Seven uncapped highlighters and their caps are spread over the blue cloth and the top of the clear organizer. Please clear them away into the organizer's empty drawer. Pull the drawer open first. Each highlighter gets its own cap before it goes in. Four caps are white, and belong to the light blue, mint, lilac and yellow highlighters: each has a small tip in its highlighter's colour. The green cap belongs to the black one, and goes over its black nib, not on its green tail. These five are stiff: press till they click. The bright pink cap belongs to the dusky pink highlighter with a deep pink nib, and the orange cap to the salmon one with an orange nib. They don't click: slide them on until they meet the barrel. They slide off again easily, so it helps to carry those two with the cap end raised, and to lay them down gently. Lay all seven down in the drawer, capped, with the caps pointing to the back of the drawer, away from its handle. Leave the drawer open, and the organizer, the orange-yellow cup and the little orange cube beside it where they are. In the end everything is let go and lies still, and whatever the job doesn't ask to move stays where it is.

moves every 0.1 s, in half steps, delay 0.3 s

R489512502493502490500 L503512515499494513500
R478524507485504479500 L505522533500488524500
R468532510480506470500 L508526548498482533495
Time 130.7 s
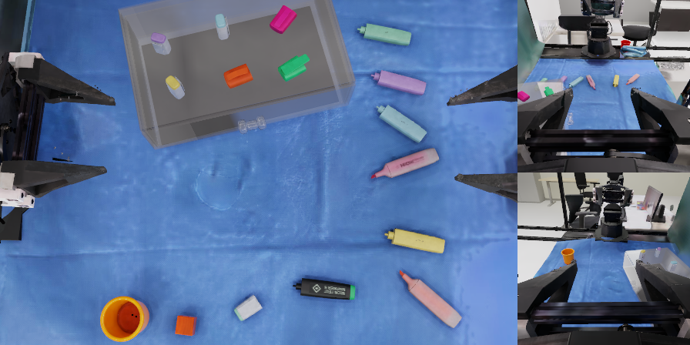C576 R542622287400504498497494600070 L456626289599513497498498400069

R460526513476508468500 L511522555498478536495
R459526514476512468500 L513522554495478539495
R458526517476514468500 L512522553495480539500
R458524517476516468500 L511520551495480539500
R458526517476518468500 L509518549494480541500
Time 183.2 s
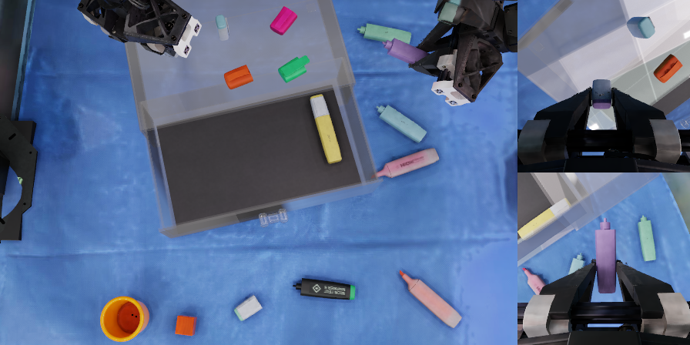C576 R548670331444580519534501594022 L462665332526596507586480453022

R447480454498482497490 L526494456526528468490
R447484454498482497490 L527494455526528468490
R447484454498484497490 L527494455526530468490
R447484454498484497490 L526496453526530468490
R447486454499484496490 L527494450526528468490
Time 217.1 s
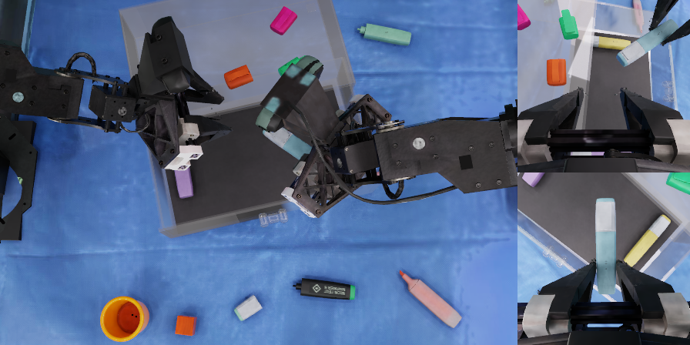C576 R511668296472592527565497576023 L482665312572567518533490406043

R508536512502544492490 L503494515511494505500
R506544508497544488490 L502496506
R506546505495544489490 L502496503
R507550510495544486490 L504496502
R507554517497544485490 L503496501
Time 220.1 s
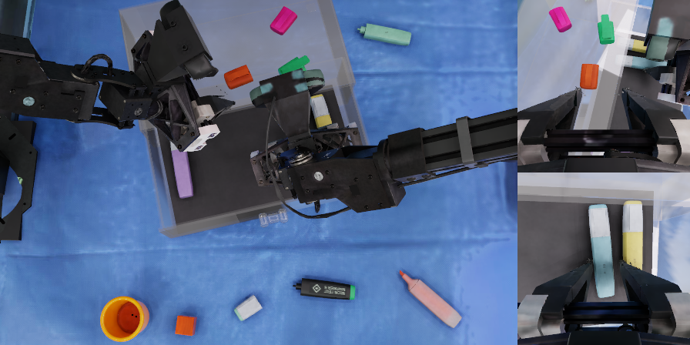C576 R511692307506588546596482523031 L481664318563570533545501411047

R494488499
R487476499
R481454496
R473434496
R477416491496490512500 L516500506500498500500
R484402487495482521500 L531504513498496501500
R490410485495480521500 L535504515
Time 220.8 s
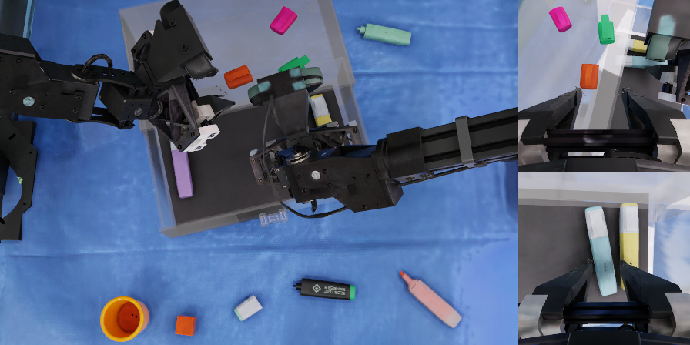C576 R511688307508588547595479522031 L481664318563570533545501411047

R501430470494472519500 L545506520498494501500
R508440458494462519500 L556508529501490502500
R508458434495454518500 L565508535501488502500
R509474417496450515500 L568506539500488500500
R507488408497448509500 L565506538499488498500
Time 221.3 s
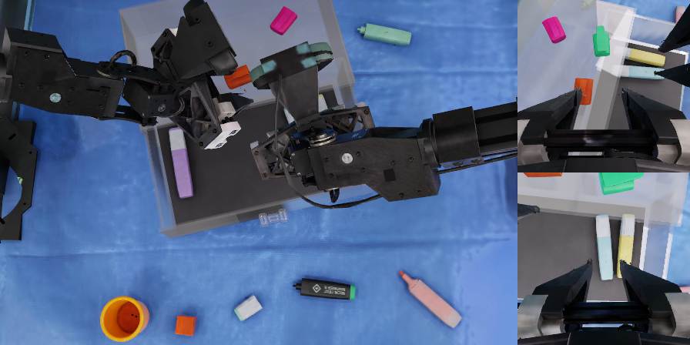C576 R510672305491590543592491538031 L490665320562571534547501412047

R508492409497448509500 L560506539501490497500
R508492409497450509500 L537502530502492499500
R509494407497450509500 L516498520
R509500407498448508500 L503496515
R510504408498448508500 L498496511
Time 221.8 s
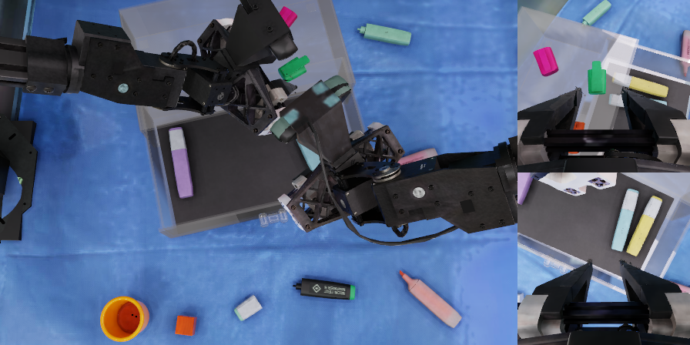C576 R513669288470589534574499568031 L504667325560570538552501415047

R510516411497450507500 L498496511
R511524413498450504500 L498498511
R511538417499450503507 L500496510
R510546423500454500507 L499496506
R506534445500468500505
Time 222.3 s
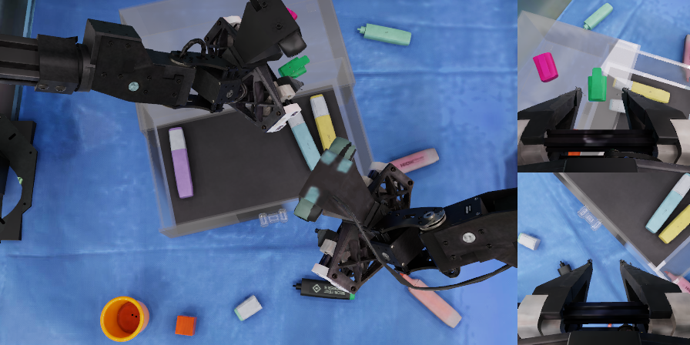C576 R516672271457588520545502589031 L504667326560570539553502415047

R507540457502474496506
R506544459502476496506
R506546459501476494500
R506534467501480494500
R505530472501484497505
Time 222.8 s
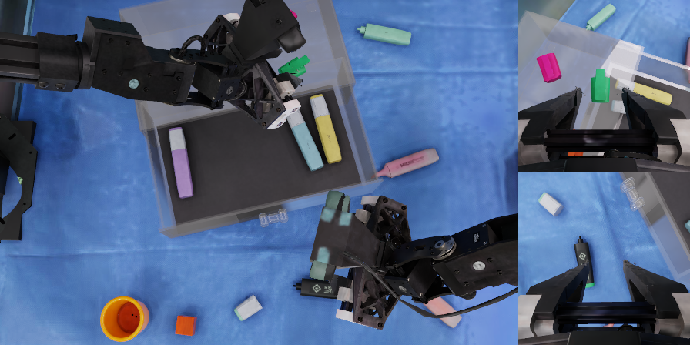C576 R518679261454588510523501597042 L504667327559570539554501416047

R505528472501486497505
R505528472501486497500
R505524475501486497500
R504522478501488497500
R504520478501488497500
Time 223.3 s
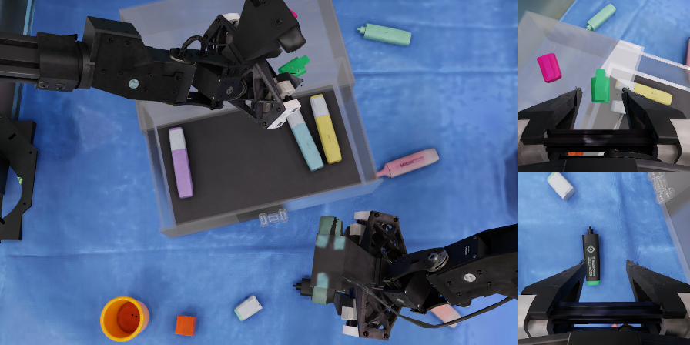C576 R519685257455589506513500599047 L504667327559570539554501416047

R506522477501488497500
R505518479499490498500
R505514482499492498500
R504510488
R504510488
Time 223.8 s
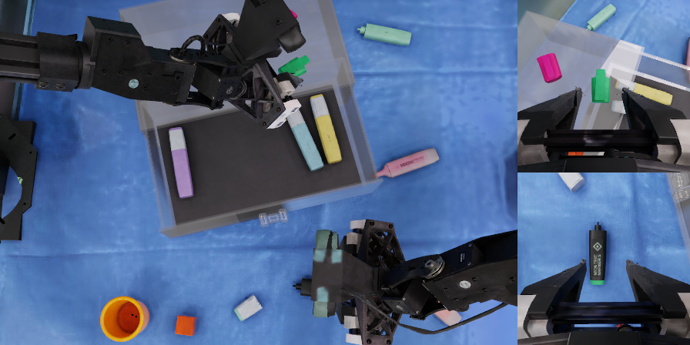C576 R519688255455589504507499600047 L504667327559570539554501416047

R502510489
R502508489
R503506491
R501502494
hold
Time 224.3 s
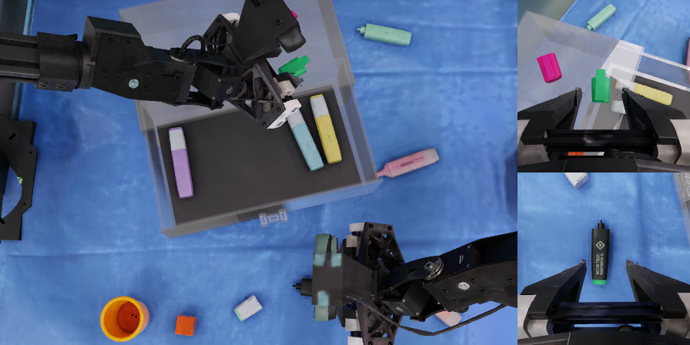C576 R519689254456590503505499600047 L504667327559570539554501416047

hold
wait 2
R494522495500508500500 L506516505
R489544491500516500500 L510536510499502498500
R487540492498512501500 L508544509
R484522494 L504542509
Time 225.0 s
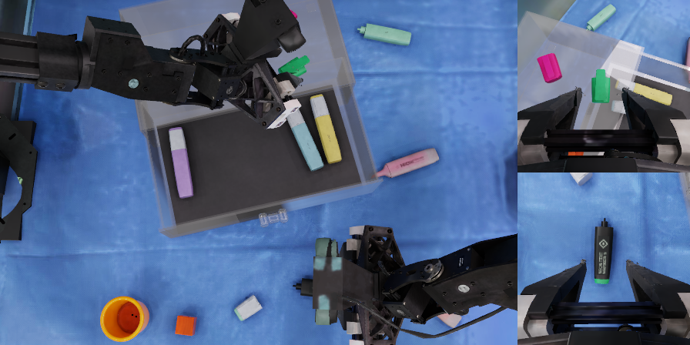C576 R520690253457590503506499600047 L504667327560570539554501416047

R485504496499500503495 L501532502501502504495
R486498497499502503495 L497526499501502504495
R490498500 L496522501
R493498500 L494522499
R494498502 L493522500499500506500
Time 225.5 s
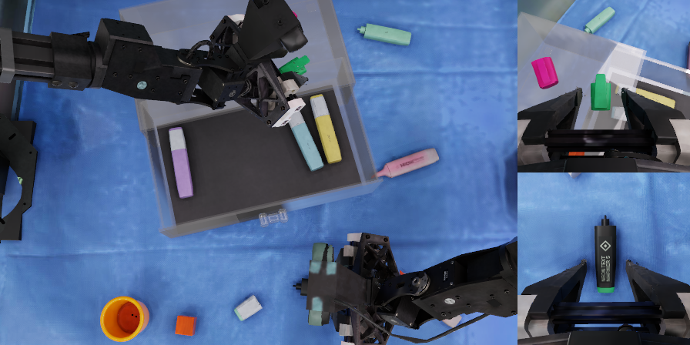C576 R519696252457590505510500600043 L506670329562568539553500415043

R494498502 L493522500500500507500
R496498501501502502460 L493518500499498506460
R496498501501502502460 L496512501501500504460
R498498501500500500471 L497506499499500503471
R500498500498500501477 L499506498498500501476
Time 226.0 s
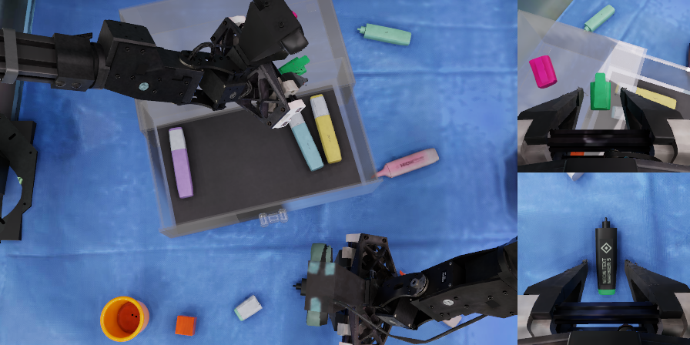C576 R518696252456590505511500599029 L506672329561569539553500415029

R500498500498500501477 L497504499498500501476
R500498500500500500477 L499504498500500500476
R494466502499496506490 L497480492501504497490
R489434502497494509490 L499452484500508493490
R487410513496492512490 L489452469499512496490
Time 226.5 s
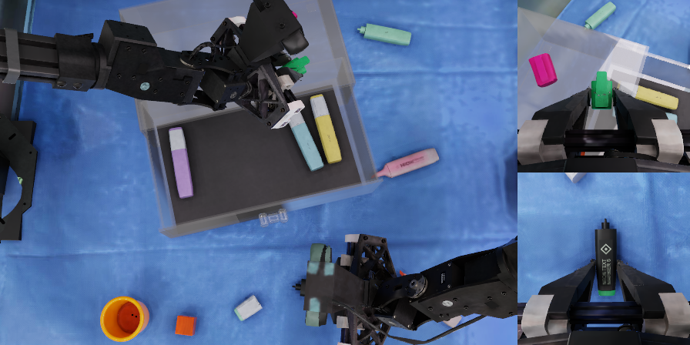C576 R518696252456590505511500599024 L506672329561569538553500415024

R489408530500494510490 L483458458498514497490
R493418539500496507490 L479472451497516499490
R496422544499496506490 L479476444497518499490
R496422547499496506490 L478476443498520497490
R496428544499498506490 L481476448498518497490
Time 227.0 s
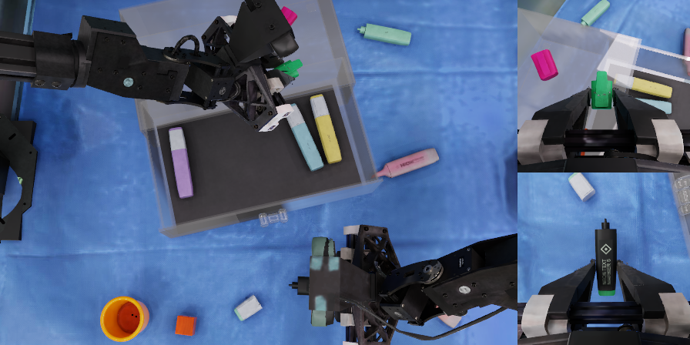C576 R516682254451587502504499600024 L502669324562571533547501412024

R494438555499498503490 L477478441498522497490
R492444563 L471478433498524497490
R486452572498502501490 L468478425498526497490
R485462573497504499490 L466480422497528495490
R485474573498504497490 L465480424498528494490
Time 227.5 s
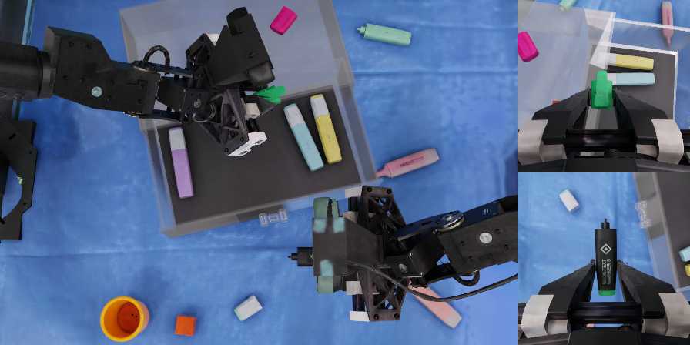C576 R516670265451587501499498600024 L495668314564573523534501406024

R485480571498506497490 L466480429498526494490
R488486547 L478484447498518494490
R490488538 L483484454498516494490
R490490536497502499490 L485486457498516494490
R488488540 L485484457500516493490
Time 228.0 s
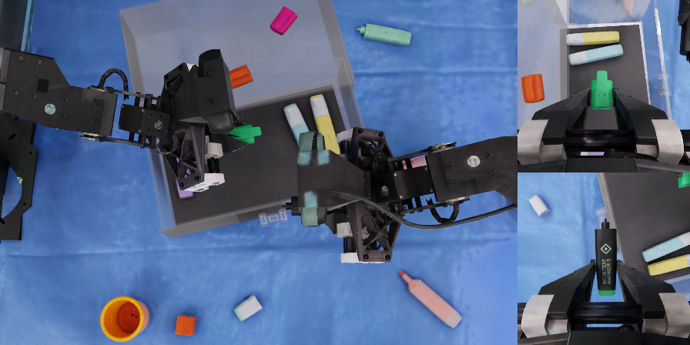C576 R514666281455589503502498600024 L487667300567574511515500401024

R489490537 L487486460498514494490
R484494526 L497486468500512493490
R481496515497500499490 L505488475498510494490
R479496512 L510488479500508493490
R480496514 L511488480498506494490
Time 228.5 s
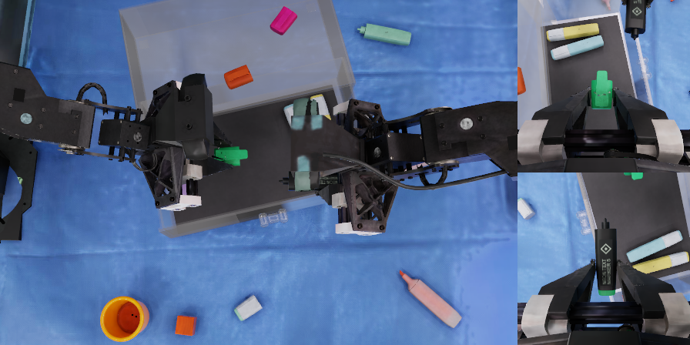C576 R513665287456590502502499600024 L483666294568573504506500400024

R479496515 L513490479501508494490
R479496515498500501490 L511492478499508496490
R484494508 L512492482499506496490
R488496508 L510492486
R492496503 L510490490
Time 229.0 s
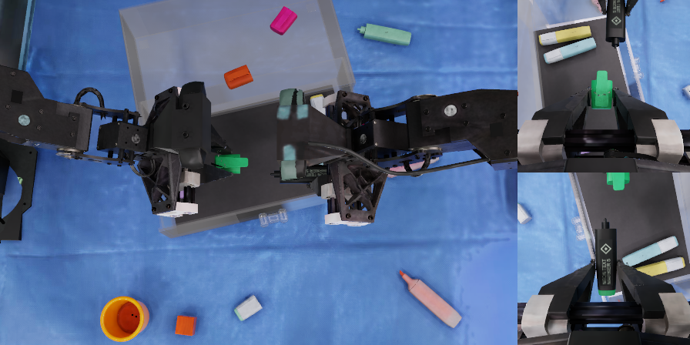C576 R510666289457590501501500600024 L484666291570572502502500400024

R492494503 L510492490
R492496503 L510492490
R492494503 L510492490
R495496503 L509490492
R497496502 L507492495
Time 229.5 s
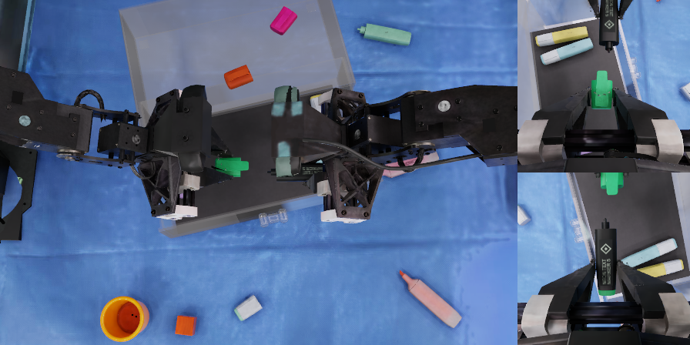C576 R509666289457590500500500600024 L484666291570572501501500400024

L504494499
L503496498
hold
hold
hold
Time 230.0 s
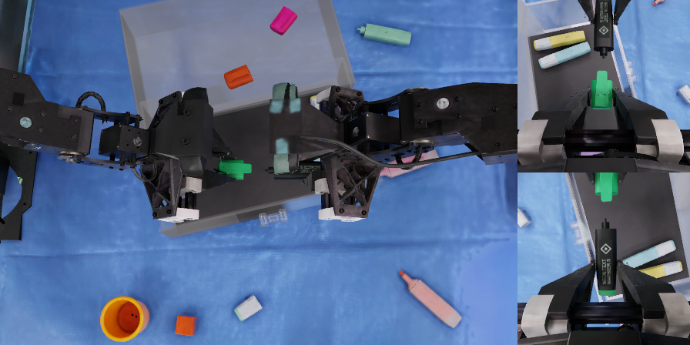C576 R509665290457590500501500600024 L485665290571571500500500400024

hold
R497504499501500502490 L503498501
R494506499502500503490 L506496501498498497490
R496506501
R501506497
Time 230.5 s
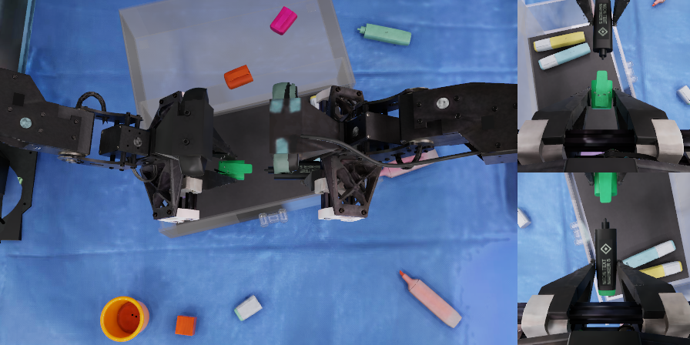C576 R508665290456590500501500600024 L485665290571570500500500400024

R502506499 L503502501
R499506498 L503504501
R496504498 L506502501
R493504497 L508502502
R491502497 L512500499
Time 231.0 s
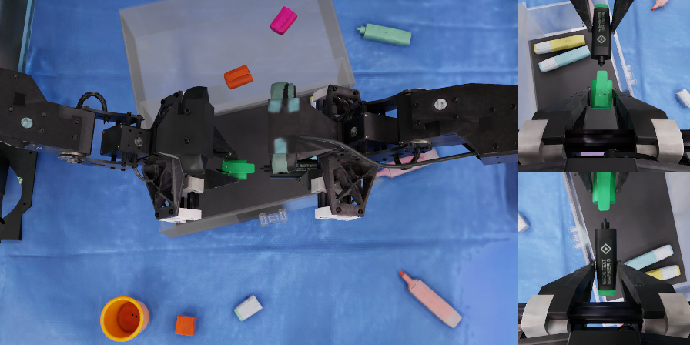C576 R507665290455589501501499600024 L486664289572570500501499400024

R486498497 L514500500
R484498499 L516498499
R484498499 L514498500
R484496499499500503490 L514496500502502499490
R483492497502500506490 L514492500501500494490
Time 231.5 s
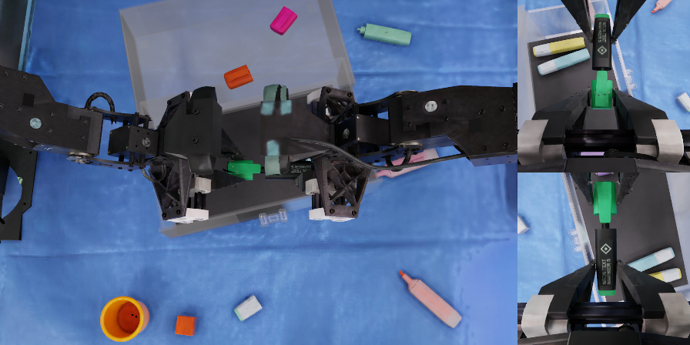C576 R505666290455589501500499600024 L489665289572569500501499400024

R486494497 L512492499
R480488499501500509490 L517486500502500492490
R477486499501502512490 L519480499500502490490
R474482498499502513490 L522478500500502490490
R477482499500500510490 L519478499500502490490
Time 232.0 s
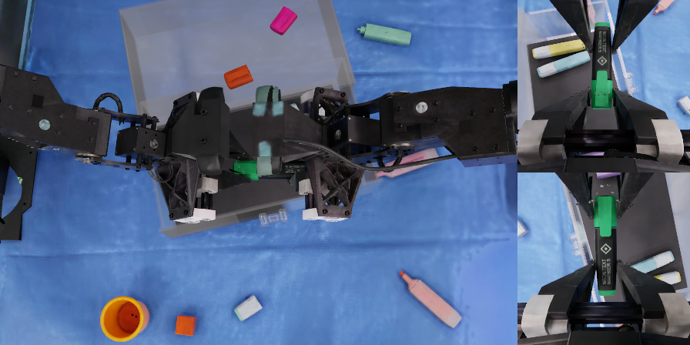C576 R504667290456590502500498600024 L490665290572570500501499400024

R479482497500500510490 L519478499500502490490
R479480497501500512490 L519476499499500488490
R479480497501500512490 L519476499500500490490
R477480499501500512490 L519476499500500490490
R477480499501500512490 L519476499500502490490
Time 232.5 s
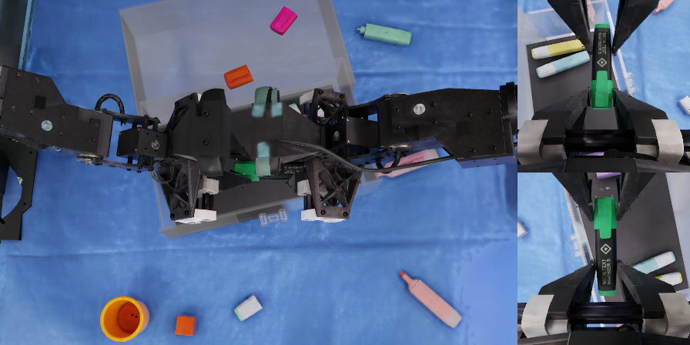C576 R504667290456590502501499600024 L490666289572570500501499400024

R478480496501500512490 L519476499500502490490
R479482497500500510490 L519476499500500490490
R477480499499500513490 L519476499500502490490
R479482497500500510490 L519476499500502490490
R477480499501500512490 L519476499499500488490
